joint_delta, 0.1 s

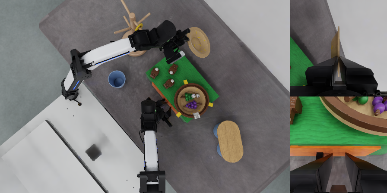R joints 51 98 54 -16 34 -137, 320 -70 64, 68 -3 -73, -3 -100 2, 25. L joints -22 116 122 -41 2 94, 535 83 280, 72 -36 -59, 53 -27 81, 4. Camera 176 -70 1286, 7 9 -99, 75 -66 0

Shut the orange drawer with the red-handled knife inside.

R497499504509505494499 L500500500500500500496
